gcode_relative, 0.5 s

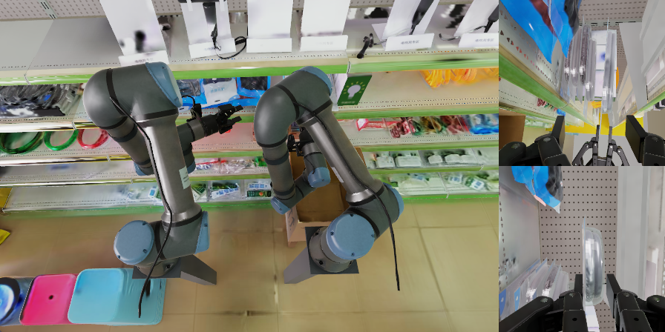R 522 -240 136, 99 11 6, -6 0 100, 23. L 517 10 129, 51 -85 -15, 7 -13 99, 58. Camera -154 -33 953, 46 1 -89, -2 -100 -2

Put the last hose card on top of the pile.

T1 G91 G1 X-6.8 Y-25.9 Z5.7 A-0.8 B1.9 C0.6 S0.0
T2 G91 G1 X0.0 Y0.0 Z0.0 A0.0 B0.0 C0.0 S57.5
